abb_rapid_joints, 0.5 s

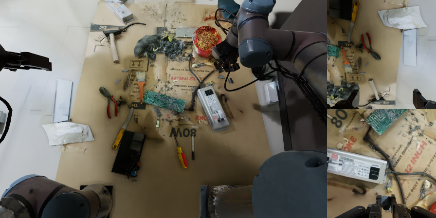R joints 83 -83 104 -115 -89 55, 546 -231 191, 7 0 -100, 87 49 6, 17. L joints 73 -125 111 -101 -81 -14, 375 371 420, 46 2 -89, 0 100 2, 88. Camera 100 14 779, 39 1 -92, 1 -100 0
T_ROB_R: MoveAbsJ [83.3,-83.2,104.0,-114.6,-88.8,54.6], vmax, fine, tool0;
T_ROB_R: g_MoveTo 17.1;
T_ROB_L: MoveAbsJ [73.0,-125.3,110.9,-101.4,-81.0,-14.4], vmax, fine, tool0;
T_ROB_L: g_MoveTo 87.6;

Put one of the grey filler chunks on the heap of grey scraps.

T_ROB_R: MoveAbsJ [92.4,-57.4,74.4,-114.8,-88.4,58.9], vmax, fine, tool0;
T_ROB_R: g_MoveTo 0.0;
